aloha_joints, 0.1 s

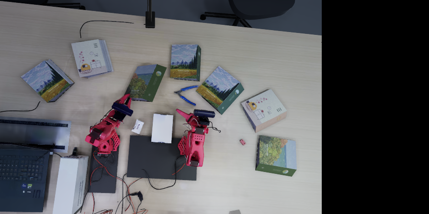R joints 5 -96 87 70 69, 126 -197 38, 48 -5 -88, -41 -89 -18, 115. L joints 23 -23 90 -47 51, 200 112 69, 86 -35 -37, -50 -60 -63, 4. Camera -3 -5 945, 17 -4 -98, 6 -100 5
[0.400, -0.393, 1.579, -0.820, 0.883, 0.03, 0.080, -1.670, 1.510, 1.227, 1.207, 1.00]

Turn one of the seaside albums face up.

[0.544, -0.598, 1.488, -0.470, 1.283, 0.00, 0.080, -1.670, 1.510, 1.227, 1.207, 1.00]
